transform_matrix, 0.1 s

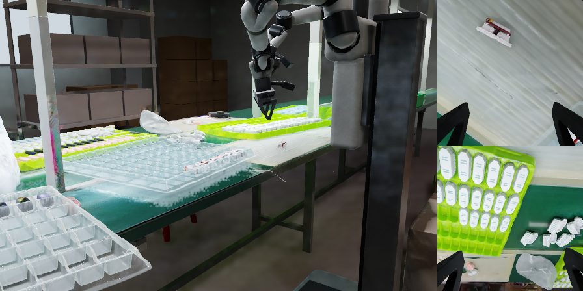R 401 -100 253, 27 3 -96, -9 100 1, 89. L 271 76 131, -6 -17 -98, -65 76 -10, 75. Camera -451 1287 304, 60 -77 -20, -79 -61 -1
right matrix: -0.959 -0.089 0.269 0.401 -0.084 0.996 0.031 -0.100 -0.271 0.007 -0.963 0.253; gripper: 0.089
left matrix: -0.760 -0.647 -0.056 0.271 -0.631 0.756 -0.172 0.076 0.154 -0.096 -0.983 0.131; gripper: 0.075

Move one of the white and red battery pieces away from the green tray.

right matrix: -0.959 -0.089 0.269 0.401 -0.084 0.996 0.031 -0.100 -0.271 0.008 -0.963 0.253
left matrix: -0.881 -0.471 -0.051 0.260 -0.466 0.880 -0.092 0.046 0.088 -0.057 -0.994 0.104; gripper: 0.076
